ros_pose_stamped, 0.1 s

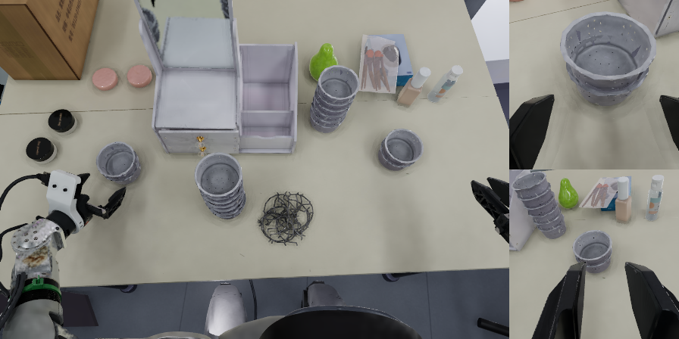R 267 -295 172, 87 32 -38, 27 -94 -19, 29. L 280 368 47, 82 -28 -50, -31 -95 2, 79. Camera 70 62 694, 37 2 -93, 5 -100 0
right_pose: {position: {x: 0.2667, y: -0.2949, z: 0.1718}, orientation: {x: -0.827, y: -0.062, z: -0.537, w: 0.154}}
right_gripper: {position: 0.0291}
left_pose: {position: {x: 0.2801, y: 0.3678, z: 0.0470}, orientation: {x: 0.856, y: -0.134, z: 0.491, w: 0.086}}
left_gripper: {position: 0.0788}

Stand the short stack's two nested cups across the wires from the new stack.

right_gripper: {position: 0.0302}
left_pose: {position: {x: 0.2848, y: 0.3656, z: 0.0386}, orientation: {x: 0.858, y: -0.135, z: 0.487, w: 0.086}}
left_gripper: {position: 0.0798}
